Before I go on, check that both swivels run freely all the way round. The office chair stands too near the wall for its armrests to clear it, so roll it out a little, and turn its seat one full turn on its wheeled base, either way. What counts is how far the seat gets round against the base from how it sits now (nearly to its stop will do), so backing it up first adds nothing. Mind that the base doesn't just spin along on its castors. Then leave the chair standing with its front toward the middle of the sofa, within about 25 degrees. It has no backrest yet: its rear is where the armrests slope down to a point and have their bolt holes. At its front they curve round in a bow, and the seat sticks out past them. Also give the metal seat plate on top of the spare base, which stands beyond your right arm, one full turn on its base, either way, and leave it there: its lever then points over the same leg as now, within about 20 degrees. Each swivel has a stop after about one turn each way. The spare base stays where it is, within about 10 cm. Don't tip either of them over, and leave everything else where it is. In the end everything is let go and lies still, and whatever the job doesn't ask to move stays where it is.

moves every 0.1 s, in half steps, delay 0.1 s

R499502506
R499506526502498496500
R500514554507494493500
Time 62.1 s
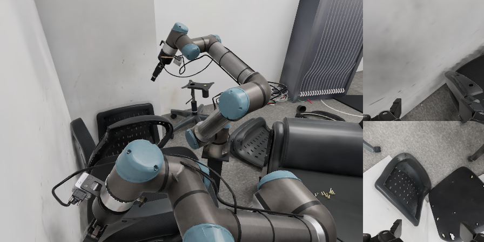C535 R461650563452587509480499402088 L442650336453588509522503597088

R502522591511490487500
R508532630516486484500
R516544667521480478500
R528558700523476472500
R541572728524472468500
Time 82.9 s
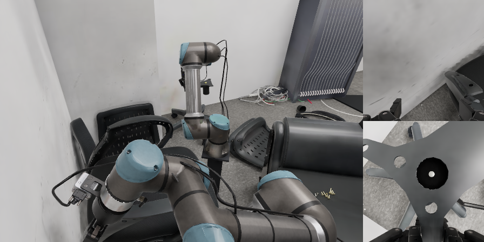C535 R511736688509599493580489442031 L442650336453588509522503597088

R482502516504532498490
R484500514504530498490
R486500515502528498490
R487500513502524498490
R489500511502522498490
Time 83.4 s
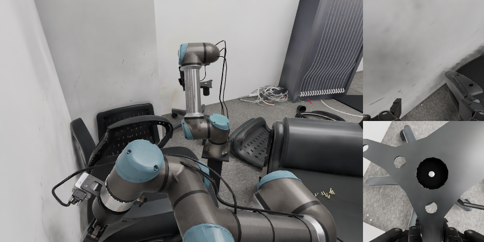C535 R509736690509599493570489429031 L442650336453588509522503597088

R489500511502520498490
R491500509502516498490
R491500509502516498490
R493500509502514498490
R493500507502514498490
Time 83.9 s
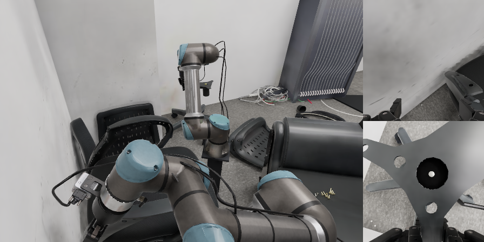C535 R507736692509599493563489423031 L442650336453588509522503597088

R493500507502512500490
R495500508502512500490
R495500508502512500490
R495500508502512500490
R493500507502512500490
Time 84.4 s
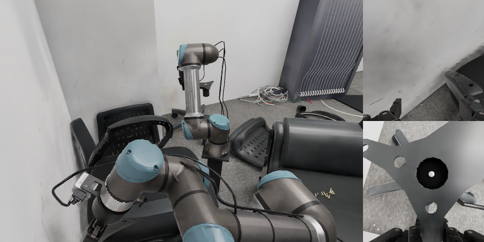C535 R507736693509599493558489419031 L442650336453588509522503597088

R493500507500512498490
R493500507500512498490
R493500507500512498490
R495500508500510500490
R495500506502508500490
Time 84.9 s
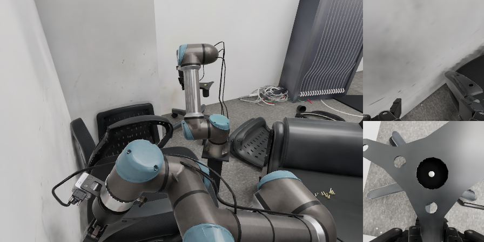C535 R506736694509599493553489416031 L442650336453588509522503597088

R496500504
hold
hold
hold
hold
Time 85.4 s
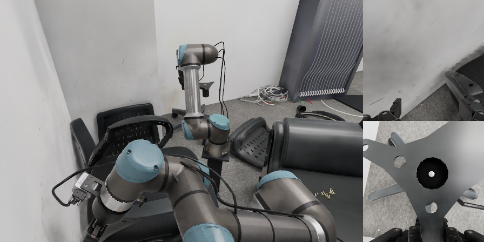C535 R506736694509599493551490414031 L442650336453588509522503597088

hold
hold
hold
hold
R500498498498500500536
R500498498498500500536
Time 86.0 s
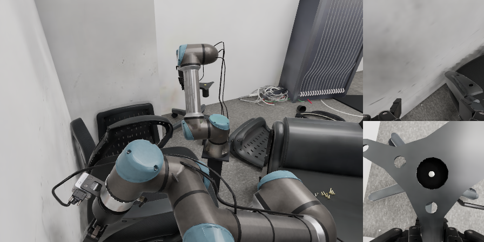C535 R506736694509599494550490414031 L442650336453588509522503597088

R500498498498500500536
R500498498498500500536
R500498500500498500534
R500498500500498500517
hold
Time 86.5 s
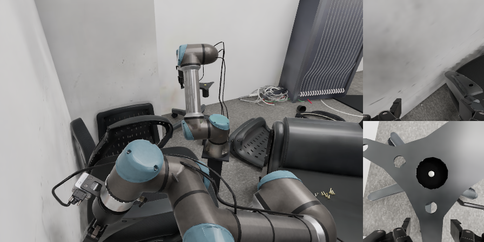C535 R506736694509599493551489414067 L442650336453588509522503597088

hold
hold
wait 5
R500488502
R498476502
R498464502
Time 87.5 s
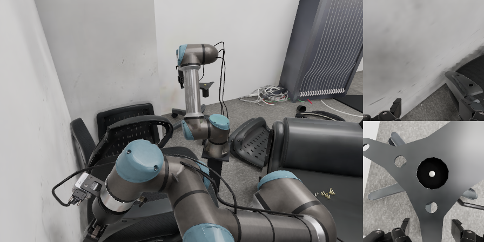C535 R506736694509599493551489415067 L442650336453588509522503597088

R496456504
R496452504
R496452504
R496452504500502500522
R496452504500502500522
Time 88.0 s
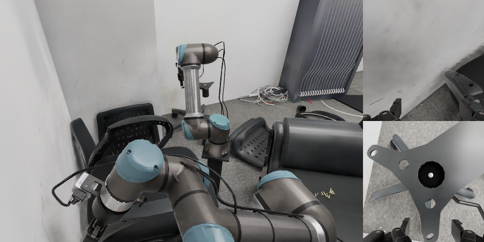C535 R505729694509599493551490415067 L442650336453588509522503597088

R496452504500502500522
R496450504500500500522
R496450504500500500514
R496450504
R496454504
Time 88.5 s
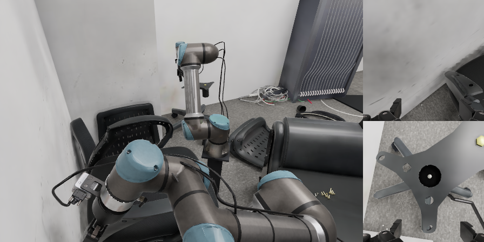C535 R504722695509599493551490415088 L442650336453588509522503597088

R498466504
R498476502
R498486502
R500492500
R500496500
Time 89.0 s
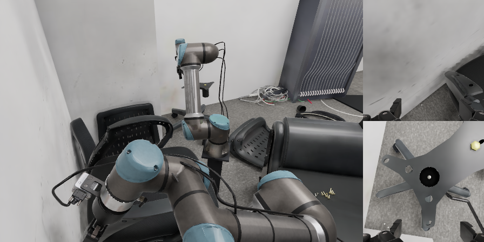C535 R504718695509599493551489415088 L442650336453588509522503597088

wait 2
R514498500498504500500
R551494498492516499500
R604486491484532498500
R665474480474550497500
R717464464466568498500
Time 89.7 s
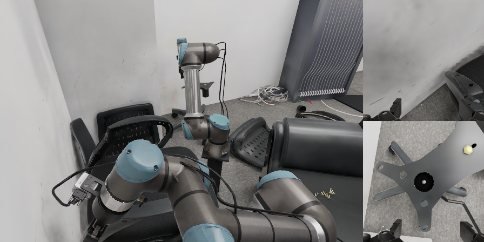C535 R512716695509599488544486411088 L442650336453588509522503597088

R758452442458582497500
R707460448464568498500
R717450429462574500500
R717442413458576499500
R723434398456580501500
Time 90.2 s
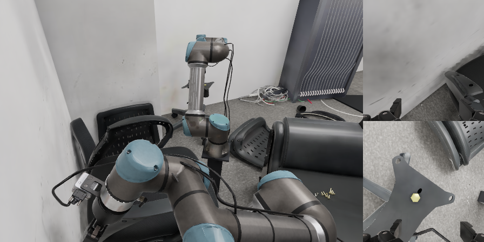C535 R546709687501595467508468406088 L442650336453588509522503597088

R674448417464564500500
R659446413466560500500
R632452420470552501500
R604460433476542501500
R572474454484530502500
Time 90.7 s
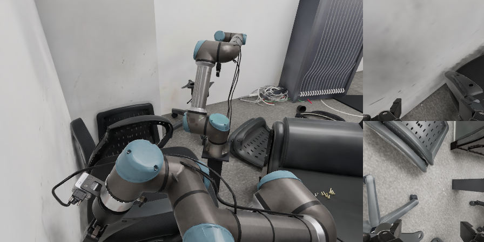C535 R571700674488587452478451416088 L442650336453588509522503597088

R542486470490518501500
R522494484494510501500
R511500493
R504502496
R502504500
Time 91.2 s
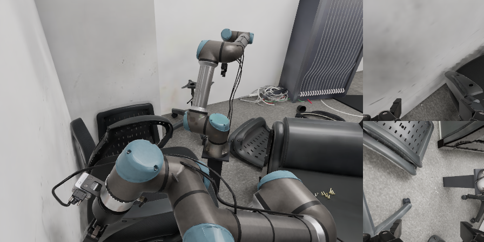C535 R576697670484585450472447420088 L442650336453588509522503597088

R502504500
R500504500
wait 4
L502500502498504500500
L507500511496514496500
L513502524491530493500
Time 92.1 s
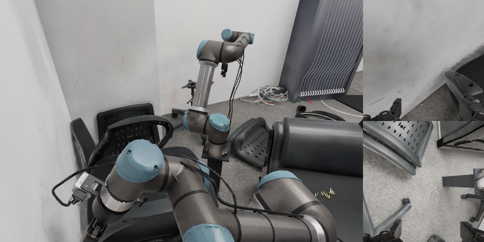C535 R577698670483585449472447420088 L443650336453588509523503597088

L524502537485548486500
L534504552480570482500
L547504566474590479500
L560506575470608477500
L571506584467626474500
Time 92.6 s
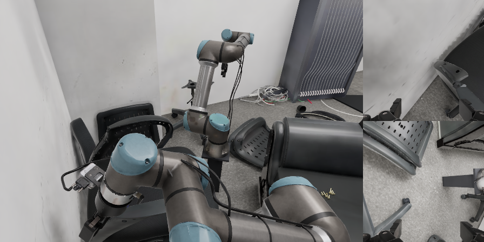C535 R577698670483585449472447420088 L447650344464592514554508584088

L583506588465640472500
L593506591461652472500
L601506590461660472500
L607506588461666472500
L612506583461668472500
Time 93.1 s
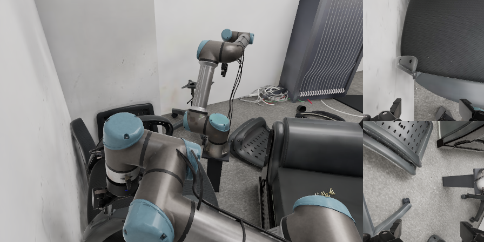C535 R577698670483585449472447420088 L461651357490599513598508520088

L614506577463668474500
L613504569465664474500
L612504561467656474500
L605504554468644476500
L598504545470630479500
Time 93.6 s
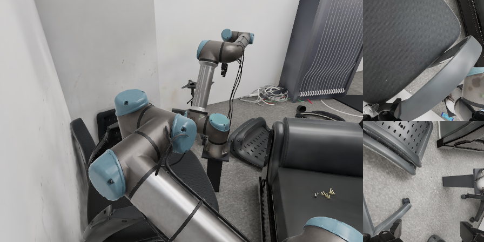C535 R576698670483585449472447420088 L477652368507600494579491440088

L584502538474612481500
L569502528480590484500
L550502520485566488500
L533500512491542493500
L519500506494524495500
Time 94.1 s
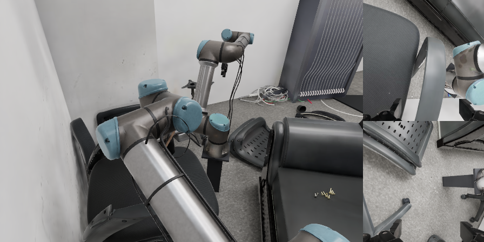C535 R577698670483585449472447420088 L488652373509597478539477411088

L510500503498512498500
L504500500
hold
hold
hold
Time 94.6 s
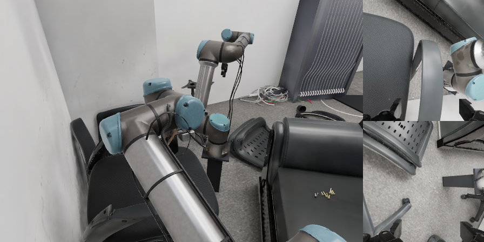C535 R577698670483585449472447420088 L490652373509597477534475409088

L500500500501526494500
L500500500503552488500
L500500500509596477500
L500500500511630469500
L500500500514654463500
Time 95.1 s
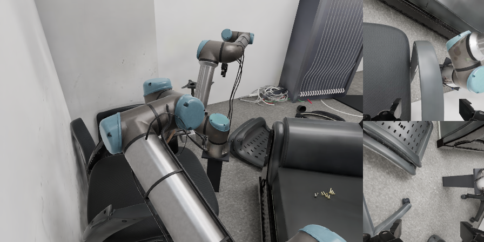C535 R577698670483585449472447420088 L490652373509597477508476403088

L500500502515670459500
L500500502517676458500
L500500502517682456500
L500500500517686456500
L500500500517692454500
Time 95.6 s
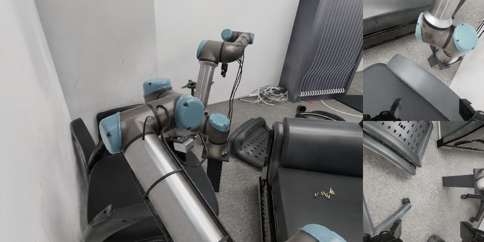C535 R577698670483585449472447420088 L490652373509597477428490431088

L498500500517696454500
L498500500517700452500
L498500500517706452500
L498500500520710450500
L500500500519704452500
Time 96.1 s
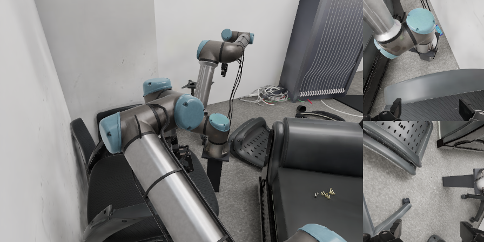C535 R577698670483585449472447420088 L490652373509597477401512511088

L500500500517698454500
L500500500517680458500
L500500500514664461500
L500500500512634467500
L500500500509606475500
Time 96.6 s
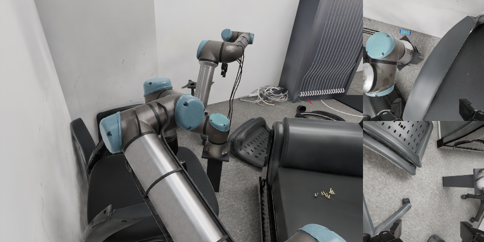C535 R577698670483585449472447420088 L490652373509597477448524582088

L500500500506568483500
L500500500503540490500
L500498502503522494500
L500500502502510498500
L500500502
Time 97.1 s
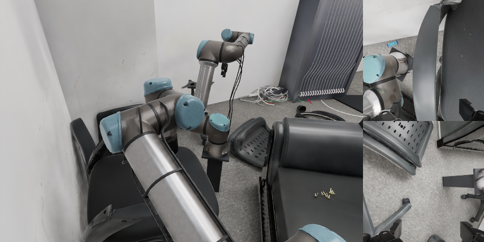C535 R577698670483585449472447420088 L490652373509597477475525594088

L498500502
hold
hold
hold
hold
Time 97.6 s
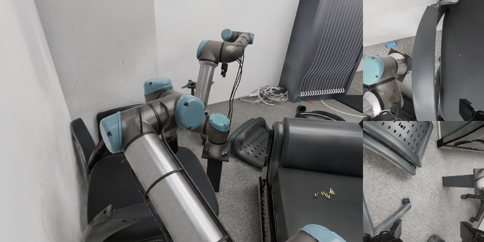C535 R577698670483585449472447420088 L489652373509597477476524594088

L497510494
L493520487
L488528483498500502500
L486532480
L484536478
L484538478498502504500
L485540476
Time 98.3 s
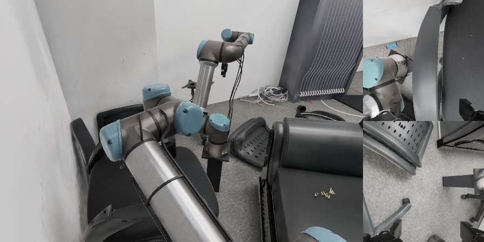C535 R577698670483585449472447420088 L488657370508597476476525594088

L486540478
L490530483
L492528485
L495528487
L495528489
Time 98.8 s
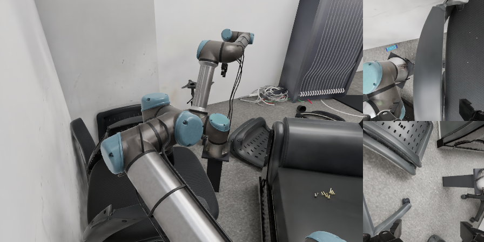C535 R577698670483585449472447420088 L486662368507597476476525594088

L497528490
L497528490
L499526492
L499522492
L499520494
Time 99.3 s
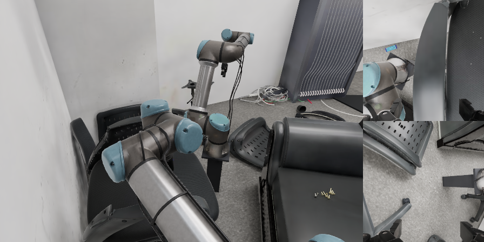C535 R577698670483585449472447420088 L486666366507597476476525594088

L501518494
L500516496
L500516496
L500514496
L500514496
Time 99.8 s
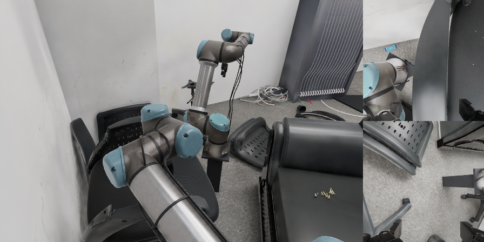C535 R577698670483585449472447420088 L486669366507597476476525594088

L500512496
L500510496
L500510498
L500508498
L500508498
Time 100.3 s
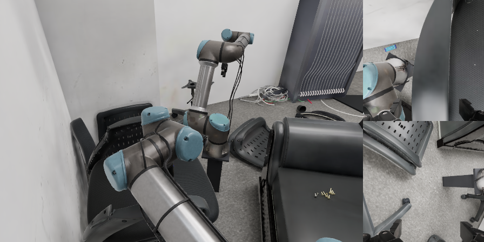C535 R577698670483585449472447420088 L486671365507597476476525594088

L500508498
L500508498
L500508498
L500508498
L500508498
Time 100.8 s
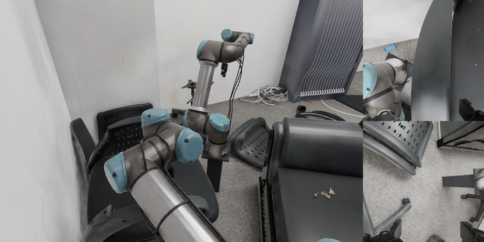C535 R577698670483585449472447420088 L486672365507597476476525594088

L500508498
L500508498
L500506498500502500460
L500504498500502500460
L500502498500502500460
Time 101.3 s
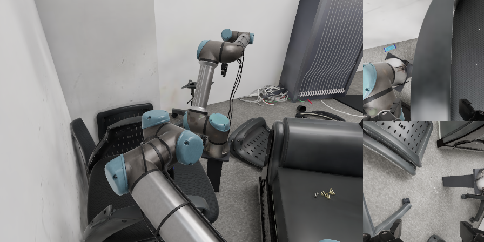C535 R577698670483585449472447420088 L486673365507597476476525594088

hold
L500500500500500500460
L500500500500500500460
L500500500500500500460
L500500500500500500460
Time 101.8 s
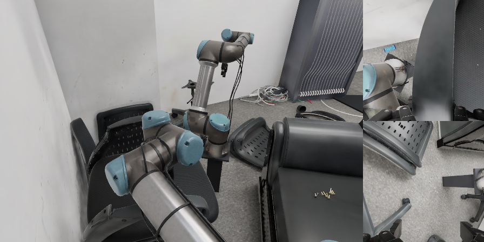C535 R577698670483585449472447420088 L486673364506597476477525594051

L500500500500500500460
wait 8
L506498501
L510498499500498500490
L516498498500496500490
L521498496
L525498495500494500490
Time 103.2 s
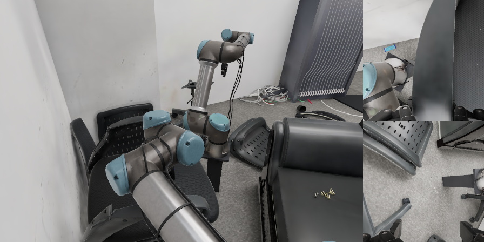C535 R577698670483585449472447420088 L487673364507597476476525594051

L527498493500494500490
L531498491500494500490
L531498491500494500490
L533498492500494500490
L535498492500492500490
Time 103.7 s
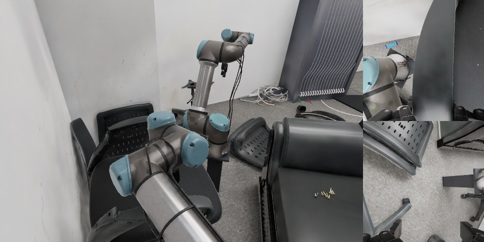C535 R577698670483585449472447420088 L491673363507597476473525593051

L537498492500492502490
L537498492500492502490
L539498492500490502490
L541498492502490500490
L543498495502490500490
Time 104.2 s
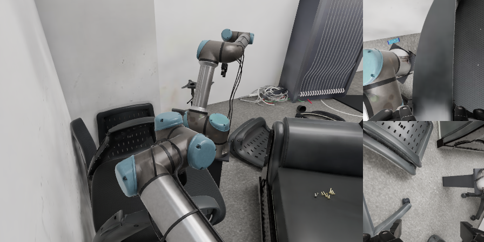C535 R577698670483585449472447420088 L497673362508597476469525592051

L545498497502490500490
L546498499500488500490
L548498501500488500490
L538498500500490500490
L538498502500490500490
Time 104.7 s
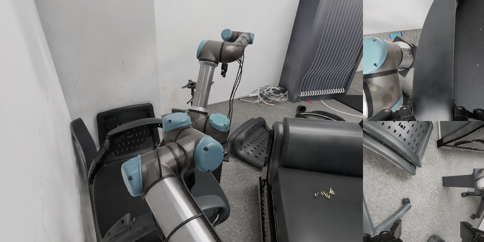C535 R577698670483585449472447420088 L503673362509597477464525590051

L540498502500488500490
L534498504500490500490
L538498504500488500490
L540498506500488500490
L538498506502488500490
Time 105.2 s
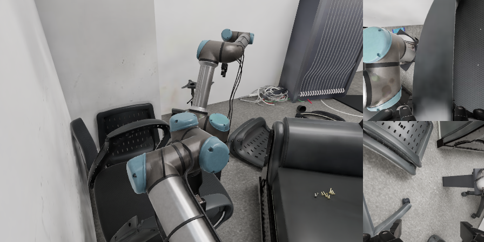C535 R577698670483585449472447420088 L509673362511597477459525587051

L541498511502488500490
L543498511502488500490
L541498513502488500490
L543498515500486500490
L544498517500486500490
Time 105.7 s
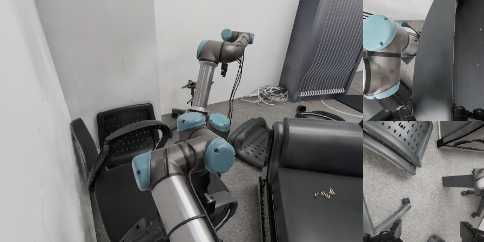C535 R577698670483585449472447420088 L515673363512597478453525585051

L544498519500484500490
L535498514500488500490
L534498516500488500490
L536498516500486500490
L540498519500486500490
